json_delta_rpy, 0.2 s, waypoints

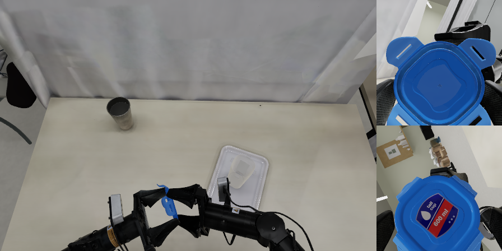R 192 -10 333, 25 94 -22, -41 -10 -91, 99. L 192 11 329, 43 -88 21, -86 -32 40, 88. Camera 64 -37 992, 47 0 -88, 1 -100 1

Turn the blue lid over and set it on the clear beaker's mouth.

{"right": {"position": {"x": 5.1, "y": 4.6, "z": 1.2}, "rotation": {"roll": -0.3, "pitch": -0.6, "yaw": -0.4}, "grip": 1.00}, "left": {"position": {"x": -0.1, "y": -0.1, "z": 0.0}, "grip": 0.82}}
